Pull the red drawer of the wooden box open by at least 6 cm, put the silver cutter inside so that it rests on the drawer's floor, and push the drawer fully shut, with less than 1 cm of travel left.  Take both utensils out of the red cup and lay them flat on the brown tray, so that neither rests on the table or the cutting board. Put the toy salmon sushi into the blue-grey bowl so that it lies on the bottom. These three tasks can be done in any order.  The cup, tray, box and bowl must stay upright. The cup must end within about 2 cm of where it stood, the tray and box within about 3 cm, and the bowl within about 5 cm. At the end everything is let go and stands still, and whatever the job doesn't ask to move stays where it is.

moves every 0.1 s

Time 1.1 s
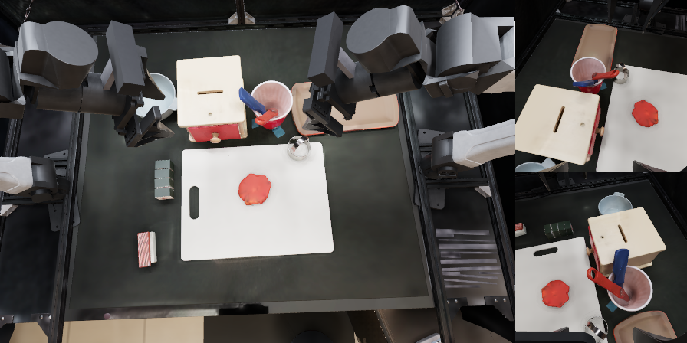C576 R522628309429569514520501598073 L458625304571567521528500404073

R497502501500494502500 L496505491501507502500
R494504502500488504500 L492510482502514504500
R492506502500482505500 L488516475504520506500
R492511504500480505500 L484522467504525509500
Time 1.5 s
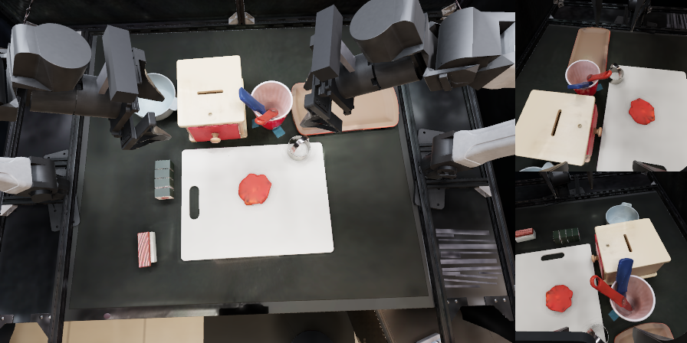C576 R520625310424564507511502599073 L458624302573566517519503402073

R493517501500477504494 L481531464504527512500
R493519498500476503494 L479535464504528514500
R492520497500475503494 L475538465504528515495
R491521498500475503500 L472539465504528516495
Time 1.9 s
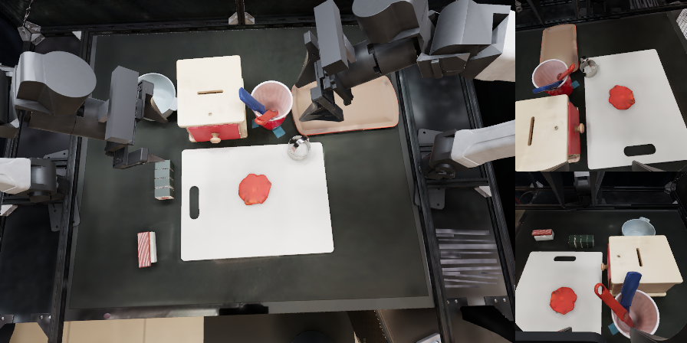C576 R517625311419558492491502600066 L456628292572569502494509401068

R491525499499475502500 L471538465504529516500
R492528499499475502500 L471538465504529516500
R492528499498475502495 L470538466504529516500
R492527499498475503495 L469539467504528516500
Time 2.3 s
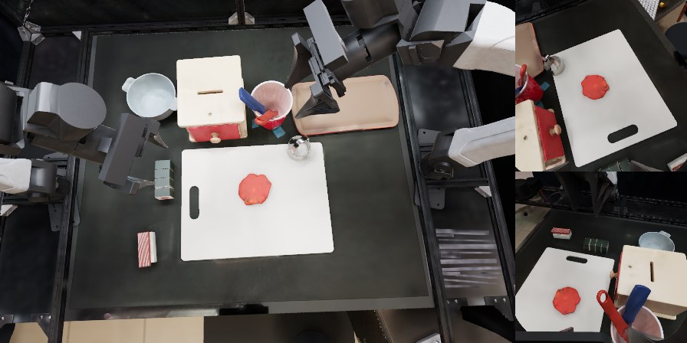C576 R514628312420554474470502595060 L453634282565575487468512406067

R492526500498476503495 L469540469504528516500
R491523502499476504500 L469540470505528516500
R489518503499476505500 L469540470505528516500
R489515504499476506500 L469541470506528516500
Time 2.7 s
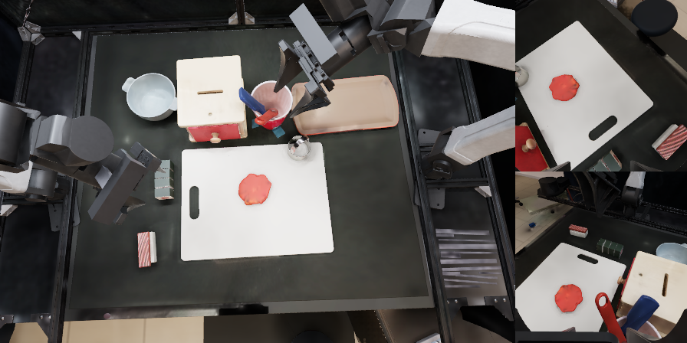C576 R510633314424549457451500587058 L449640273556579476444514418067

R492515503498476505493 L469544472506528516495
R495519501497476503493 L469545474506528516495
R496522497497476502495 L469544475506528516495
R497523493496476502500 L469543475507528515500
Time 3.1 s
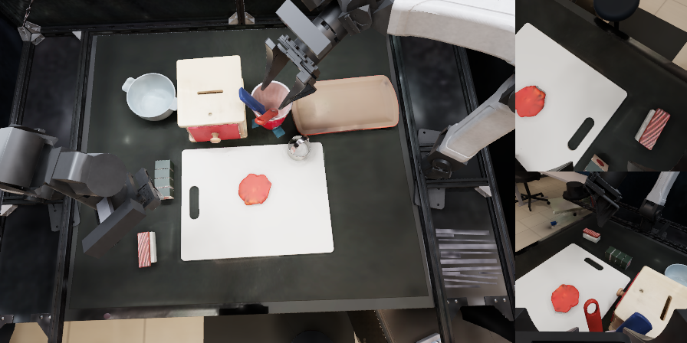C576 R505635317432544442433494574049 L445647264543584467424514437062

R494529484495477501500 L469542476507528515500
R492532479494479500500 L469541478507526515500
R495529480495484499500 L474534487505520513500
R497526479495487498500 L474533489505518513500
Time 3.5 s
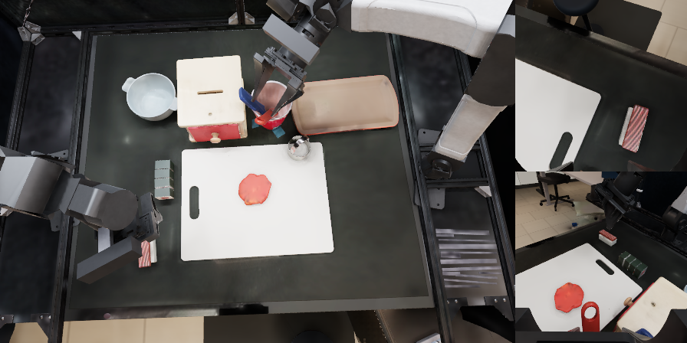C576 R501641314442541430421493561048 L442654257530588463411512456062

R498520480496490498500 L474531490505518512500
R496518483496492498500 L473532488505518512500
R498517487496494497500 L475528492505514512500
R501516491496496496500 L477526495504512511500
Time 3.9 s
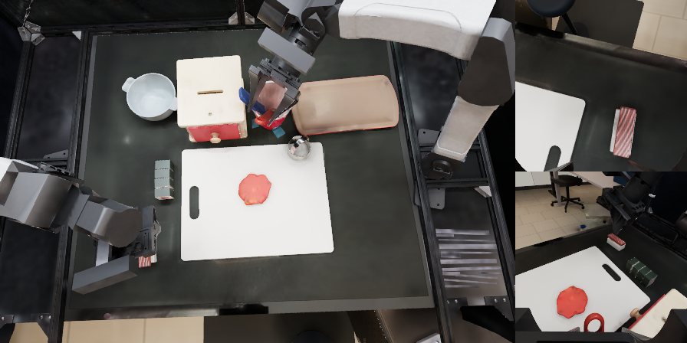C576 R499643310446539426417491555048 L440658253522590462405510469062

R503514494496498496500 L479524497504511510500
R504513495496498495500 L478524497504511510500
R504513495496498495500 L478524496504510510500
R504513495496499495500 L478524497504510510500
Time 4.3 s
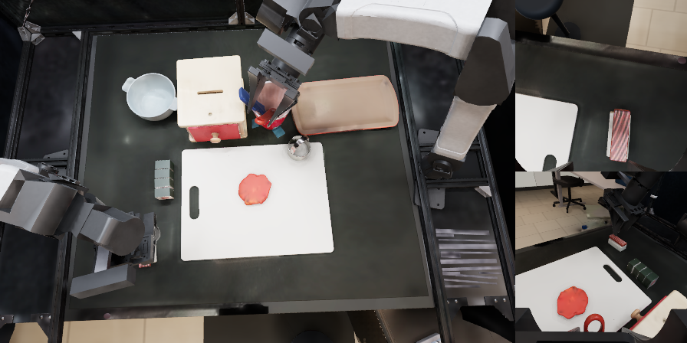C576 R499643310447539425417492555048 L439660250517591462403509477062

R504512496496499495500 L479524497504510510500
R504509496497499496500 L480522498504509510500
R503506497498499497500 L481520500503507510500
R502503498 L482518501503505509500
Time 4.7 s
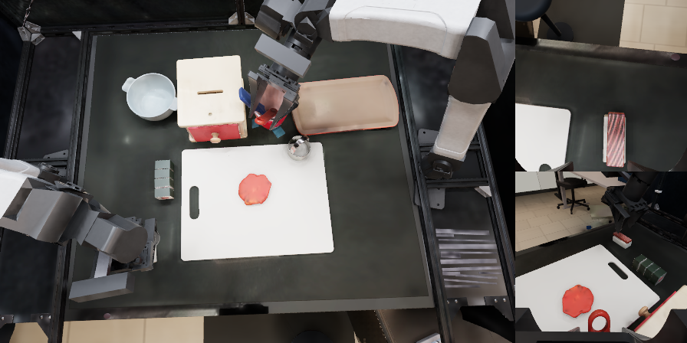C576 R500646309449539423416497554048 L438662249514592463402507482062

L482516503502504508500
L483516503503503508500
L483516503503503508500
L483515503502503508500
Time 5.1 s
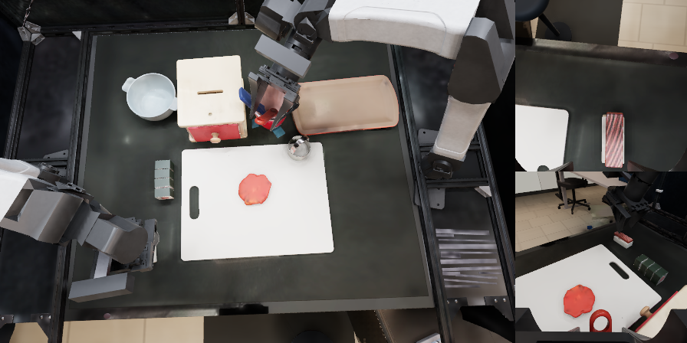C576 R500646309449539423416497554048 L437663249512592463402506484062

L485513503502502508500
L488509503502502506500
L492504502501501504500
L495501501
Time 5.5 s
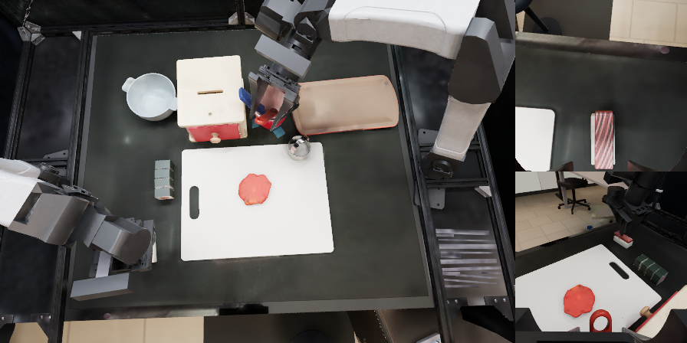C576 R500646309449539423416497554048 L434666249506593464401501485062

L497500501
hold
hold
hold
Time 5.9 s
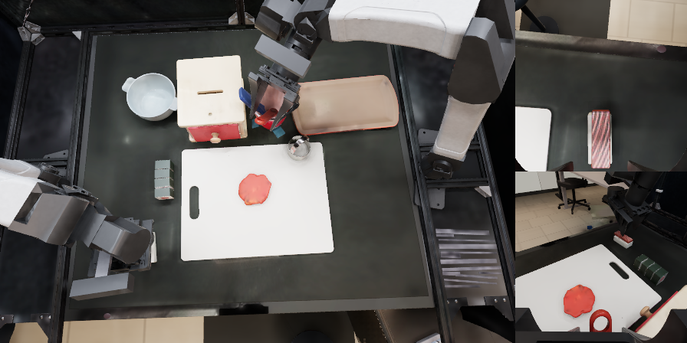C576 R500646309449539423416497554048 L433666249505593464401500486062

hold
R499499500500501501460
R499499500500501501460
R499499500500500501465
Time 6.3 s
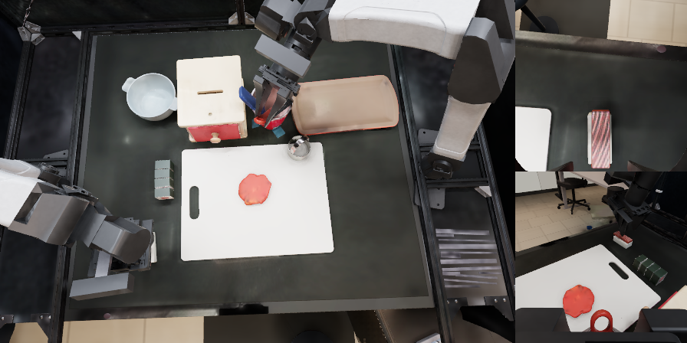C576 R500646309449539423416497554020 L433666249505593464401500486062

R500499500500500501480
R501499500500500500481
R501499500500500500481
R500485499501501500490 L501503498
R499471498501502500490 L501507496
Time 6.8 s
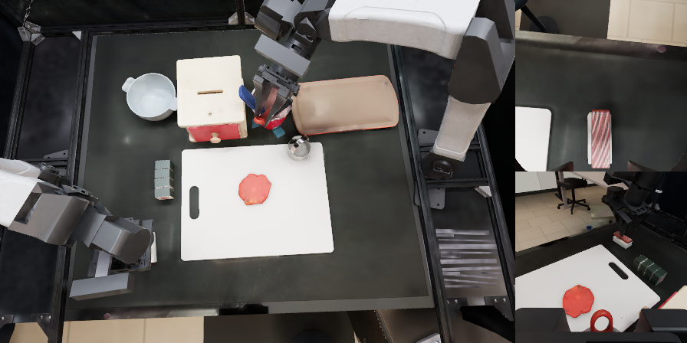C576 R500646309449539423416497554020 L433666249505593464401500486062

R499457498502503501490 L502511495500501499500
R499444498503503501490 L503514493
R501439498503504501490 L506514492
R504455498502503499490 L509509492499500496500
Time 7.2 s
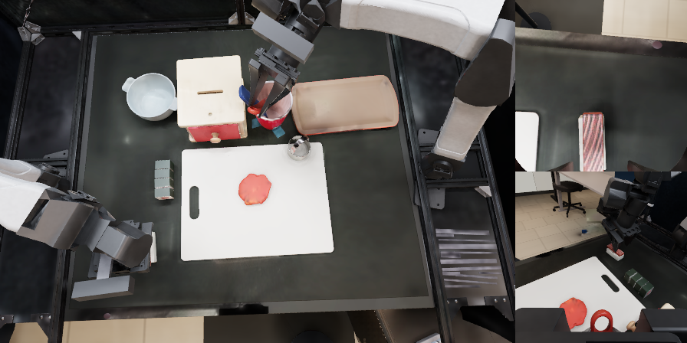C576 R497631309446537425417491555020 L431670249501594465401497488062

R507462497502504496490 L510508491498500496500
R509463497501504494490 L511509491498500496500
R509457498502504494490 L510512491498500496500
R508465499502504495490 L509510492499499496500
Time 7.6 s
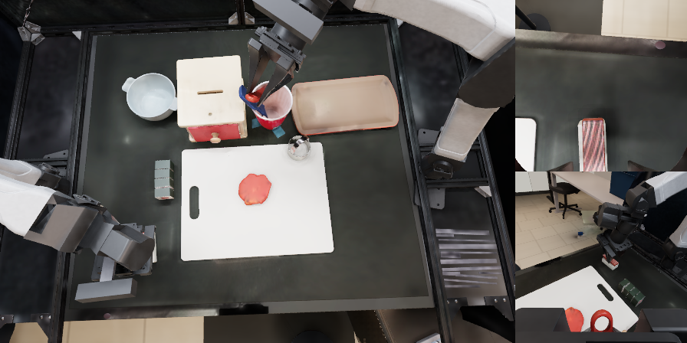C576 R496617308443537427419488557020 L432673248501594465401497489062

R518482506503508490490 L509511490498499496500
R528499513503512483490 L510513489498499496500
R534510518505517478490 L511515489498498496500
R535513520507519478490 L510514489499497497500
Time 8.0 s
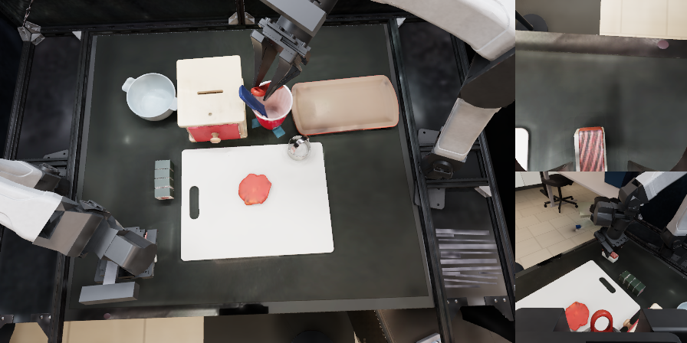C576 R500616310443546432422496563020 L432677246500594465400497491062

R535517522509521478490 L510508491498497496500
R534526522509522477490 L511504493498497495500
R532532523509523476490 L510501495498497496500
R529533525510523477490 L509501496499497496500
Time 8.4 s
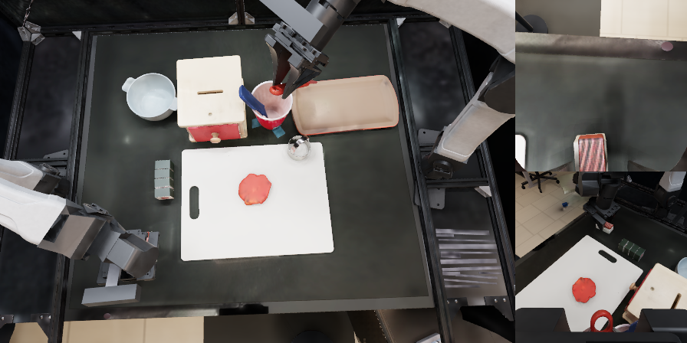C576 R510623314443562446434506575020 L432678245500594465400497491062

R527531525511523479490 L509500496499497496500
R527529525512523480490 L509500496499497496500
R529531523511521482490 L508500497499498497500
R531532523510519484490 L505501499
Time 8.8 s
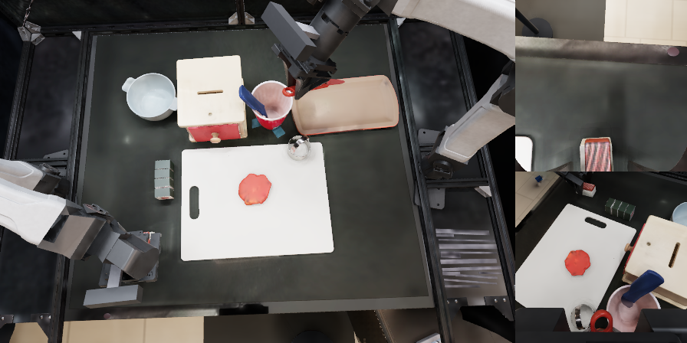C576 R517633319449577461451511586020 L434678244504593463401500489062

R533534522510518486490 L503501501
R523523518509513491490 L501501502
R523522519509513491490 L500501502
R523524520509513492490
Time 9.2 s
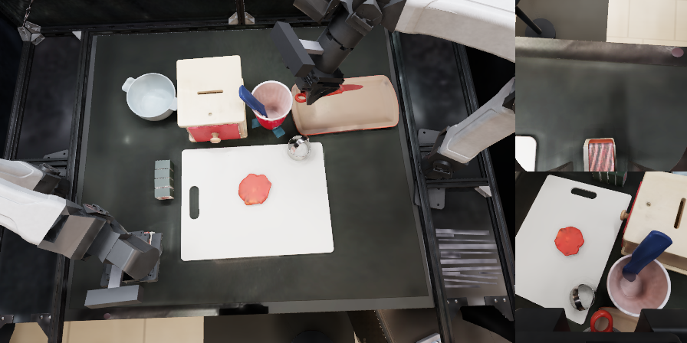C576 R525643321455584470461511591020 L434678244505593463401501489061

R529531519509515489490
R524524516507512491490
R522524517508512491490
R522525517509513491490
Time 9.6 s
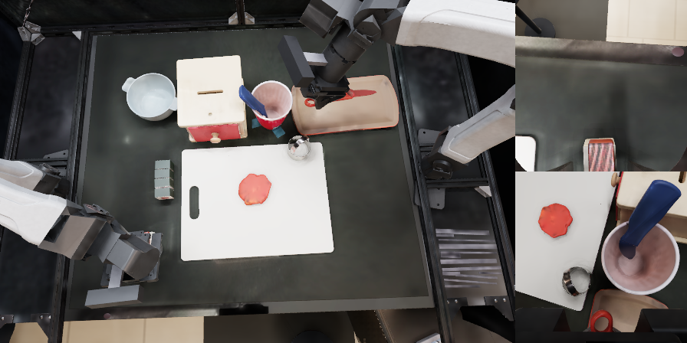C576 R532652323461589477471511595020 L434678244505593463401501489061

R528532517509514489490
R523524515508512491490
R518526515508512492490
R513527515508511494490
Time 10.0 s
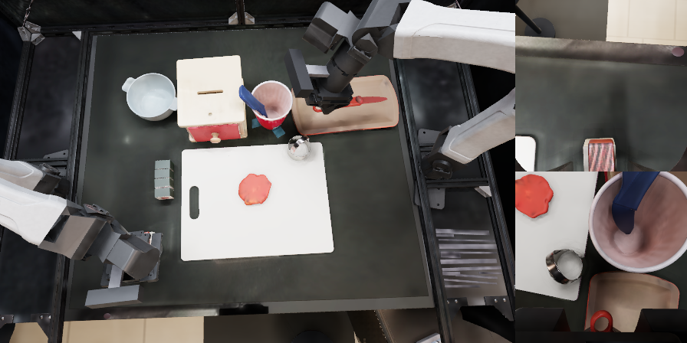C576 R538661324468593484480510598020 L434678244505593463401501489061

R514531513507511493490
R513528511506510493490
R508519512506508495490
R505518511505507496490
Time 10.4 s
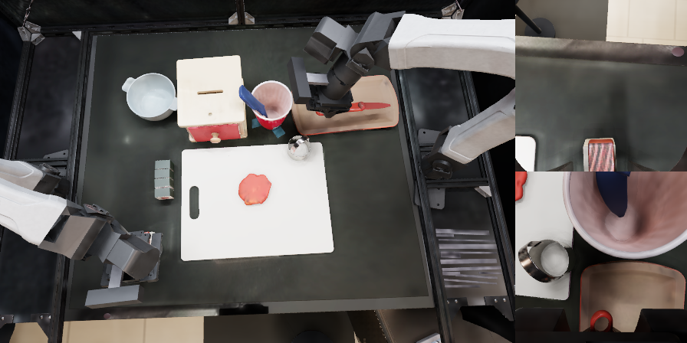C576 R541668325471595490488507599020 L434678244505593463401501489061

R504519509504506495490
R506522506503505494490
R507521505502505494490
R507519505502504494490
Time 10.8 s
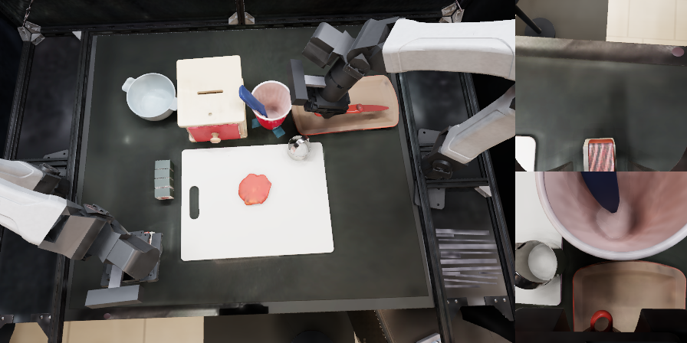C576 R541672326472596492491506599020 L434678244505593463401501489061

R506517505502504495490
R506517505502504495490
R507518504502504494490
R507515503502503494490
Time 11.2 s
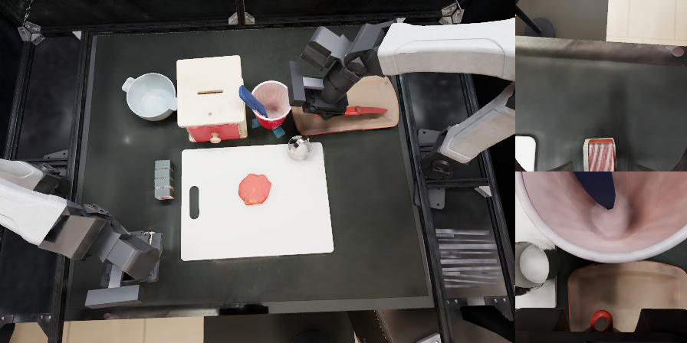C576 R541675327473596493494506600020 L434678244505593463401501489061

R507512503502502495490
R506509503502502495490
R507509503502502495490
R507508503502502495490
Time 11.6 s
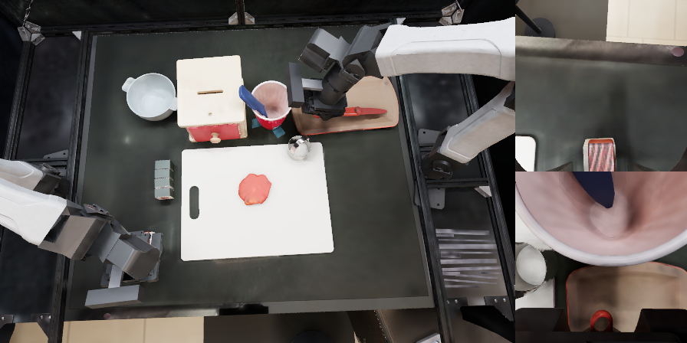C576 R541675327473596494494505600020 L434678244505593463401501489061

R507508503501502496490
R506507502501501496490
R505505501
R503502501
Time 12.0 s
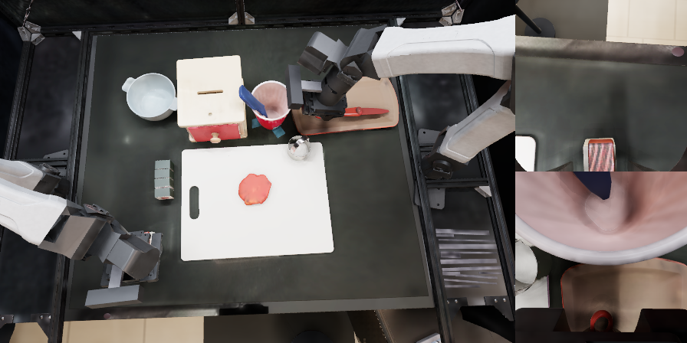C576 R542677327477597495495504600020 L434678244505593463401501489061

hold
hold
hold
hold
R500500500500500500518 L500500499500500500460
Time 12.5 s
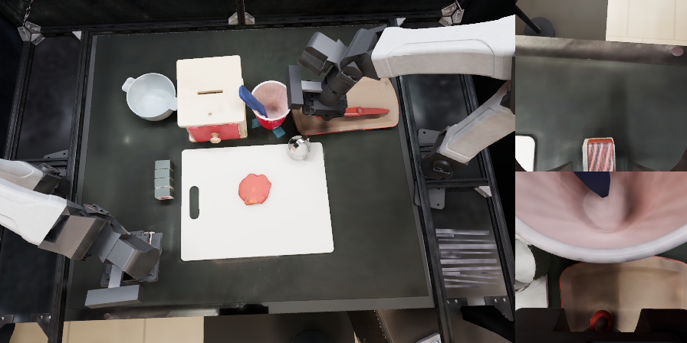C576 R543677328477597496496503600020 L434678244504593464401500489055

R500500500500500500518 L500500499500500500460
R500500500500500500517 L500500500500500500460
L500500500500499500469
L500500500500499500470
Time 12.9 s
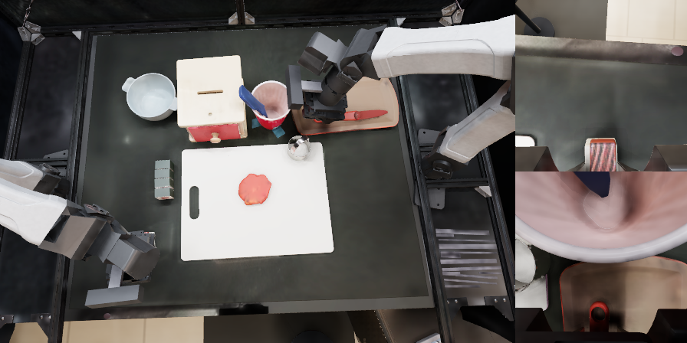C576 R543677328477597496496503600037 L434678244504593464401500489031

L500500500500500500470
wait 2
R499489501498501504500 L500486501
R498479502497501508500 L500471503
R491464502495501514500 L500454517500498499490
R485449503494502520500 L504440528499496497490
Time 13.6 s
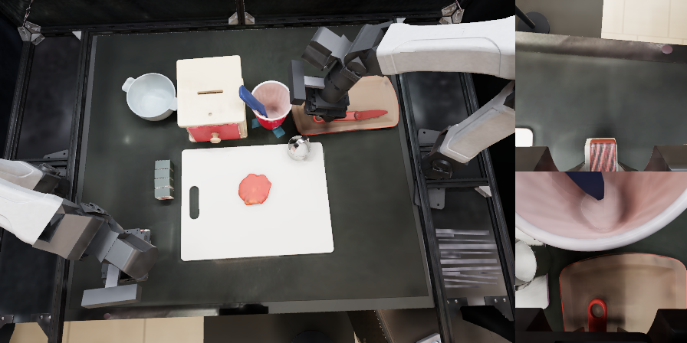C576 R542675328473596494498506600037 L433673246502594465401497487031

R478445503495501521500 L505446540498495496490
R473447502496499521500 L502461544498495497490
R474454500496498519500 L496476545499497499490
R483466497495498514500 L494485531
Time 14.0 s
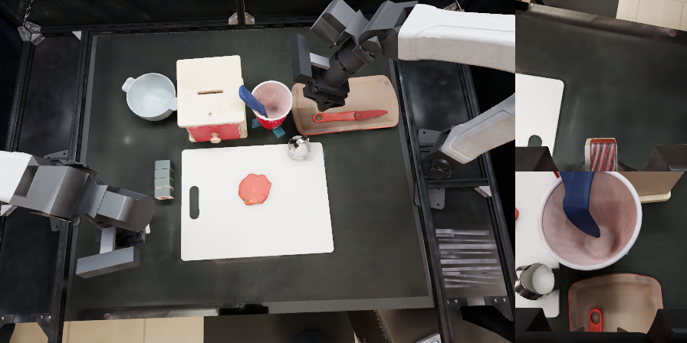C576 R536664330457590491498509600037 L434663261507594466403499477031

R483466498496499514506 L496485529498500499490
R479463499496500515506 L499484531497499497490
R474457500497500517505 L501483538497497496490
R477460501498500516500 L502483529498499495490
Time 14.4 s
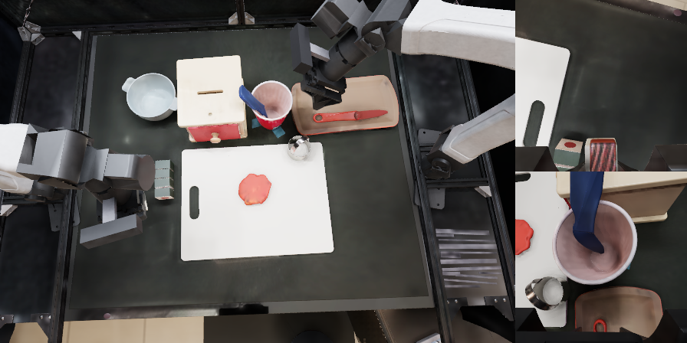C576 R531659329449585487497513599043 L432662273507594467405496470031

R475461502498501516500 L503484528498500495490
R473461503498501517500 L505483531498500494490
R468458505499501520500 L507482539498497494490
R471461506500500518500 L507484530499499494490
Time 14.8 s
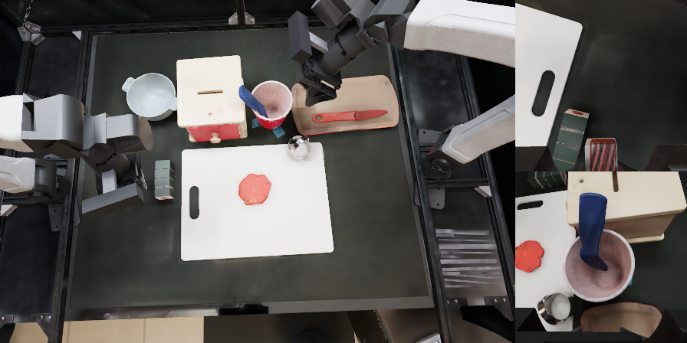C576 R526653329441579485498516599043 L431660285510594467407497464031

R472465505499500518505 L507486529499500495490
R474467505497499518505 L506489531498500496490
R473468505496499520500 L507489540498498496490
R477470505497499517500 L507490532499499495490
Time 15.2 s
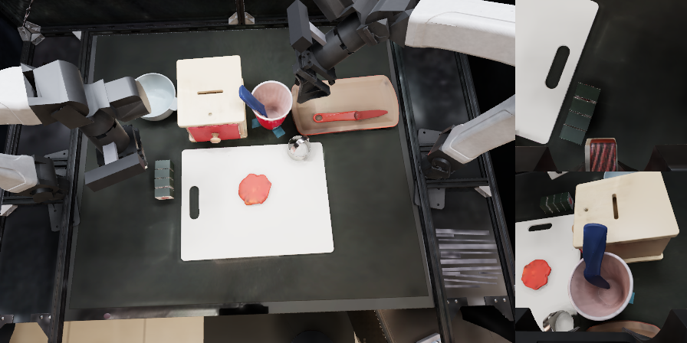C576 R520649329432571483496520598048 L431658296512594467409497459031

R475473504497498517500 L508490531499500495490
R474475502497498517500 L508491533499500495490
R472477502496498518500 L508491541500497495490
R478482503496498515500 L508492534500498495490
